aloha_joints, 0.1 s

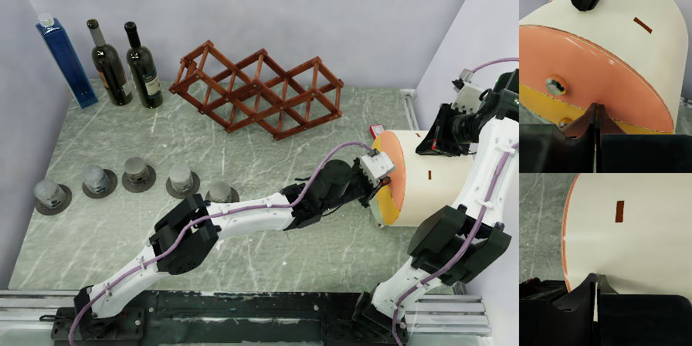R joints -30 99 110 -78 -28 -16, 337 -417 272, 54 24 -81, -5 -95 -32, 0. L joints -67 142 117 23 0 0, 293 -350 203, 41 -91 -2, -91 -41 0, 0. Camera -150 -23 944, 52 -3 -85, 0 -100 4
[-1.174, 2.474, 2.048, 0.400, -0.003, 0.004, 0.00, -0.523, 1.735, 1.925, -1.367, -0.495, -0.285, 0.00]

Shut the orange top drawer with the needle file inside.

[-1.173, 2.469, 2.037, 0.402, 0.009, 0.000, 0.00, -0.512, 1.763, 1.903, -1.401, -0.514, -0.294, 0.00]
